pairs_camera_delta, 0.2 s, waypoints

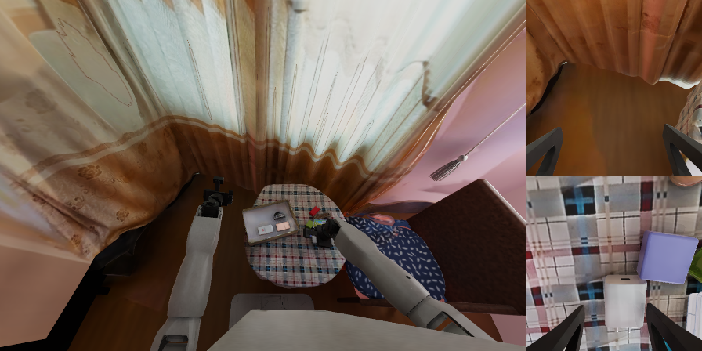R 294 351 885, -10 61 79, 11 -78 61, 55. L -221 86 849, -6 -24 97, 99 11 9, 89. Base. Camera 953, 0 -60 -80

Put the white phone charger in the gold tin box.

R: position x=+1 y=+11 z=+13 rotation rx=-0.2 ry=+0.2 rz=+0.1 grip=+1 | L: position x=+0 y=+0 z=+0 | base forward=+0 left=+0 turn_left=+0.0
